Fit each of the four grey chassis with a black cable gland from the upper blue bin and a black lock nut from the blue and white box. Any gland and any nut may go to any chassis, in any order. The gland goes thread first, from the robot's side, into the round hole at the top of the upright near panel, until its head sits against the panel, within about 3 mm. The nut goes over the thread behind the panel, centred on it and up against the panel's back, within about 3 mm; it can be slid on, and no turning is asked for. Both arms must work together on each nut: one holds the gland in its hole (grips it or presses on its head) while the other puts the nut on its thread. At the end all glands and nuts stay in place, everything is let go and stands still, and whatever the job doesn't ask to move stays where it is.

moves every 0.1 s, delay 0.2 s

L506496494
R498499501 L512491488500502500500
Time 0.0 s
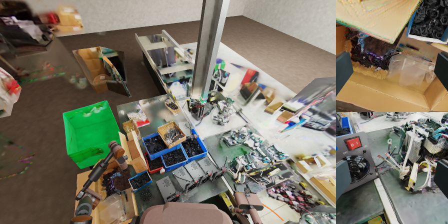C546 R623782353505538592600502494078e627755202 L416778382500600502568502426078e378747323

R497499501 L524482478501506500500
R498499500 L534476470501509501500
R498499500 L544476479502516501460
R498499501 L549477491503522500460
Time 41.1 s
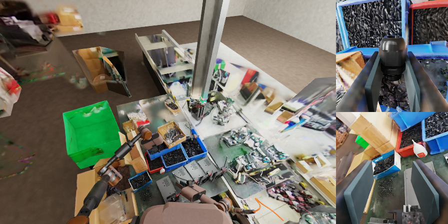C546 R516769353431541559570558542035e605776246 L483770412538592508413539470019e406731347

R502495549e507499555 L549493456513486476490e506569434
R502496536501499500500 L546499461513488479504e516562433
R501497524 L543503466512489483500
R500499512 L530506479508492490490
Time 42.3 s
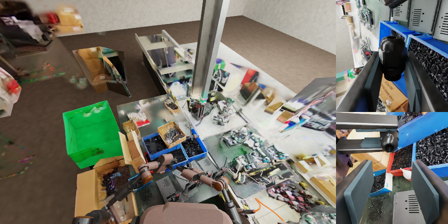C546 R517767377429541558569558543035e607776273 L512767389568558546452582467019e409768308

R486499513502497501500
R486499515
R489500513
R493499510e502497515
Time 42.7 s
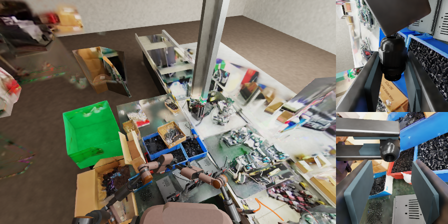C546 R515767381428540557568558546035e607776276 L512767389568558546452582467020e409768308

R495500507e506497513
R497500503500499500477
R500501501500500500477
R500500500500500500490
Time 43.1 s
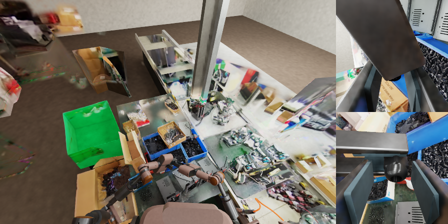C546 R512767384427539556567558546029e607775281 L512767389568558546452582467020e409768308

R500499500500500500490
R500500500500500500490
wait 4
L500500500500500500514
L500500500500500500514
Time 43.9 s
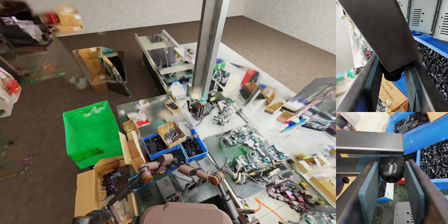C546 R512767384427539556567558546023e607775281 L512767388568558546452582468020e409768308

L500500500500500500506
hold
hold
hold
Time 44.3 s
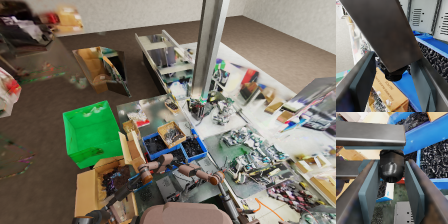C546 R512767384427539556567558546023e608775281 L512767388568558545452582468033e409768308

R501501500 L498500500
R502501500 L497499500
R509502493 L491496498499498500500
R516503485500501499490 L485493495499497500500
R528507473 L481498491496489496500
R537509464499502500490 L479505489493480493500
R543511459 L482513486490474492500
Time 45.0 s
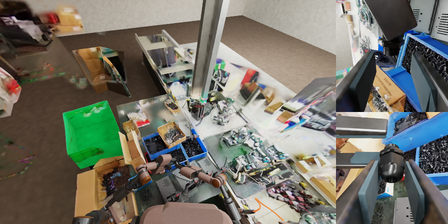C546 R516767380427539557567558546023e611776276 L508765387567558547455582464033e409769305

R544511458499502499490 L484516485489471490500e527516451
R544512458 L485518484489470490500e524511453
R543513458499502499490 L485519483489471491500
R537523462 L485518483489471490500
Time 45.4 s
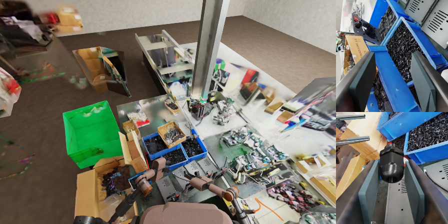C546 R531771363429540558569558544023e625776257 L499770383552559562485578439033e418775286

R530532466 L484519483489471490500e527501465
R519538477 L484518485490471489500e515500473
R510540485 L483517487493471489500
R503531496 L482517490497471486500
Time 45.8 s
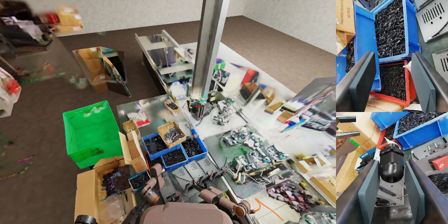C546 R545780349431541559570557543023e640770239 L492777377532563571527566429033e430777268

R498521501 L481516493501471485500e502497467
R497509504 L478517494502471485500e493498475
R497503503 L478515495504473486500
R499501502 L479516495504472485500
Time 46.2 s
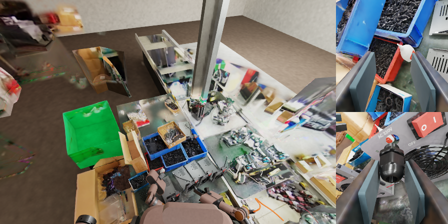C546 R546791348431541559570557542023e645768236 L484783374513561578568552448033e435775254

L478516495503471485500e509496486
L479516495503471485500e502499499
L478514496503472486500
L479515496503472485500
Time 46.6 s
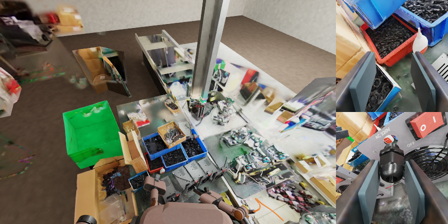C546 R546791348431541559570557542023e644768236 L475789372493557582594532486033e439773246

L478516495503471484500e501503515
L475518497500474487500e495506524
L472518500498476488500
Re496501497 L470522502495480490500
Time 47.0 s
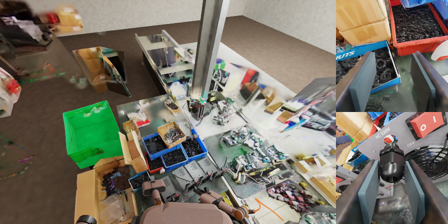C546 R546792348431541559570557542023e644768236 L466796371472559576596509528033e441773249

Re496501496 L468526502492485492500e491505525
L476522503494490494500e482506523
L485516503497495497500
L493510502
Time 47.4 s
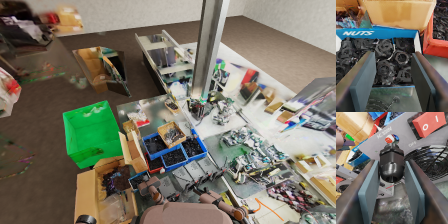C546 R545791348431541559570557543023e643768236 L454805371463569562586500552033e440775257

L497507501e479505515
L499504501e481504515
L500500502
hold
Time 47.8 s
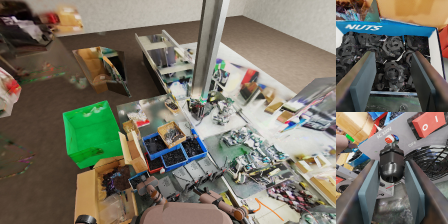C546 R545791348431541559570557542023e643768236 L450810372462571559584499555033e434776262

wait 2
L498510501
L496519503
L497519502e477503515
L499515501e474503520
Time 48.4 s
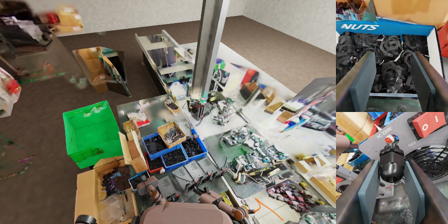C546 R545791348431541559570557542023e643768236 L451812373462571560584499554033e432777264

L500509502
L500507501
L500504500e491500509
Le492500509
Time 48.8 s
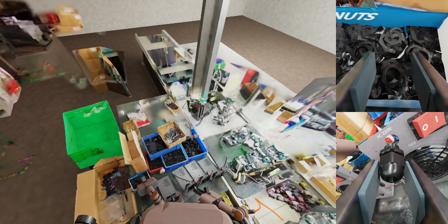C546 R545791348431541559570557542023e643768236 L450817373462571559584499555033e425777268

hold
hold
hold
L500500499
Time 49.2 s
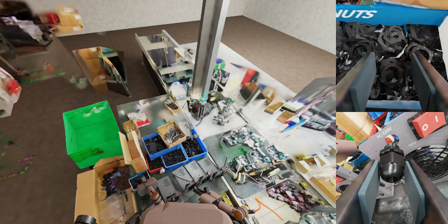C546 R545791348431541559570557542023e643768236 L450818373462571559584499554033e422778270

L499500498
L499501499e489500510
L500502500e487500514
L500502501
L500503500
L500502500
L500500500
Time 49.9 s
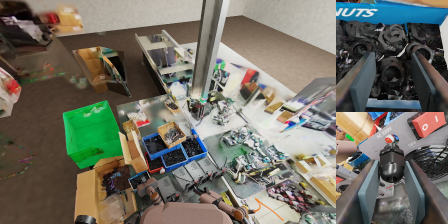C546 R545791348431541559570557542023e643768236 L450819373462571560584499554033e419778273

hold
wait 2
L500502500500500500483
L500502500500500500483
L500501500500500500493
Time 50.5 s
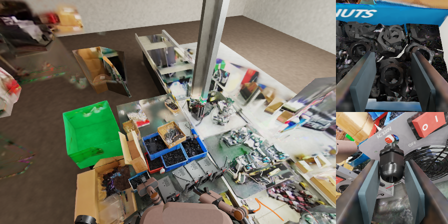C546 R545791348431541559570557542023e643768236 L450819373462571560584499554028e419778273

Le496500504
Le496500504
hold
L501501500500500500506
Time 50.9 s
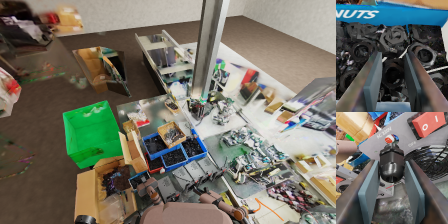C546 R545791348431541559570557542023e643768236 L450819373461570560584500555020e419777274

L501501499
L501501499
R497500503 L501495500
R495501506 L501489500
R495501506 L505479499498500498500
R496500505 L509470500497500497500
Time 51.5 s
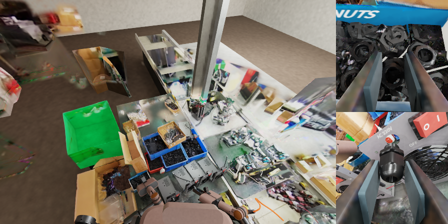C546 R545792349430541559570558542023e643769236 L450818373461570559584500555020e419777275

R498500503 L526467501491501491500e518496527
L540468500485502486500e528492540
L552467502481503483500
L556468502479502481500
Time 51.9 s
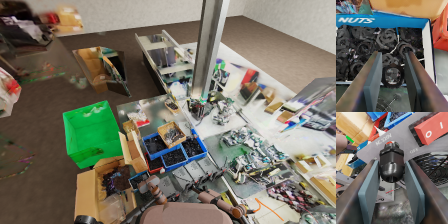C546 R544792351431541559570558542023e641770238 L457808372468580551584500554020e425776281

L558468502479501480500e543475551
L558469501478502480500e518470565
L557472502478503481500
L556475502478504481500
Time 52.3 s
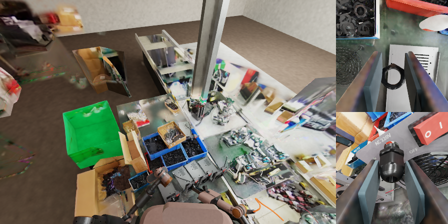C546 R544792351431541559570558542023e641770238 L480796370492597523585494552020e442768299

L558482501476504480500e496465554
L559488500475503480500e494465548
L558492500475503480500
L558494500475503480500
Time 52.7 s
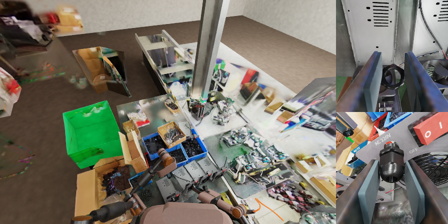C546 R544792351431541559570558542023e641770238 L505788368520597488586489550020e444755322

L554497498477502481500e498460537
L549500498479502484500
L532512496487501491500
L520521494493499496500
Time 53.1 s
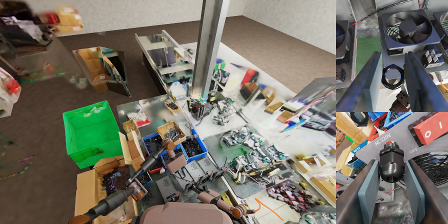C546 R544792351431541559570558542023e641770238 L529786366544577454584483552020e444741337

L512520490497500498500
L507516491
L504508493e496497503
L502503495e494495505
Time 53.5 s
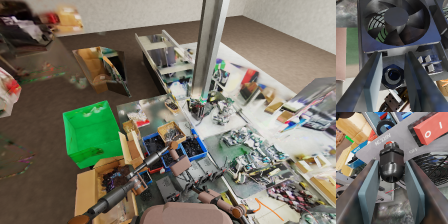C546 R544792351431541559570558542023e641770238 L537792364549570447583482554020e445733343

L499502498
hold
hold
hold
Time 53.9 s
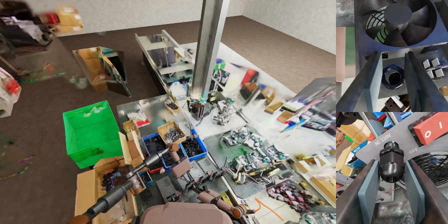C546 R544792351431541559570558542023e641770238 L538794361549569447583482553020e444733343

R499499501
R499499502
R499500502
R499501502
R498501501
R498500501
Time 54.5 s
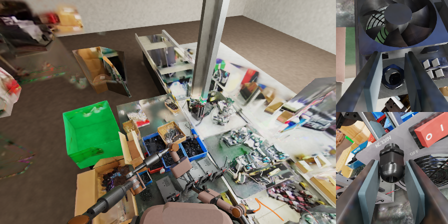C546 R544792351431541559570558542023e640770239 L538794361549569447583482553020e444733343

R498500502
R498500503
R498500502
R498500502
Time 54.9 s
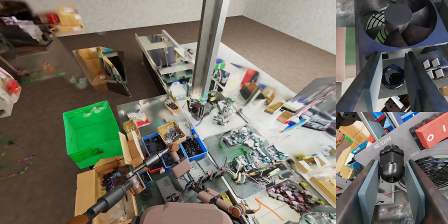C546 R543792352431541559570558542023e640770239 L538794361549569447583482553020e444733343

R498500502
R498500502
hold
hold
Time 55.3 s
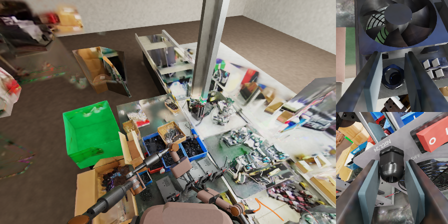C546 R542792353431541559570558542023e639771240 L538794361549569447583482553020e444733343

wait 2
L503498500501501501500
L505498500
L504498499
hold
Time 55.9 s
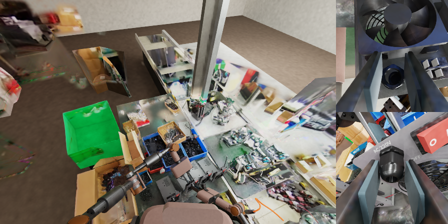C546 R542792353431541559570558542023e639771240 L538793361548570447583483553020e445732344

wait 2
L500501500
L500502499
L500502498
L500501498
L500501498
L500501498e496497503
